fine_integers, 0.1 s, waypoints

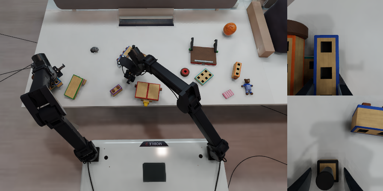R 442 130 22, 21 46 -86, 91 -42 0, 50. L 406 551 46, 34 36 -87, 71 -70 -1, 31. Camera -42 57 907, 36 -1 -93, -1 -100 1
44229,12950,2236,-23469,-14968,-6420,5009,40583,55121,4582,-26338,-10989,-6825,3120

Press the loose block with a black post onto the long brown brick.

44122,12943,1601,-23546,-15012,-6323,936,40412,54497,4092,-26493,-10911,-6732,0
